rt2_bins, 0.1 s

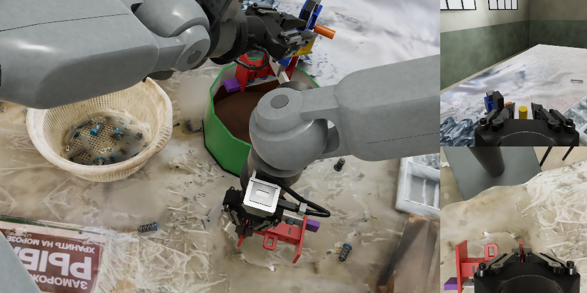R 368 10 47, -2 0 -100, 34 94 -1, 5. L 608 -80 293, 47 -82 -34, -87 -49 0, 30. Camera 9 197 851, 55 -17 -82, -9 -99 14

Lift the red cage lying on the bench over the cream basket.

0 127 128 132 128 128 128 255 128 128 128 128 128 128 168
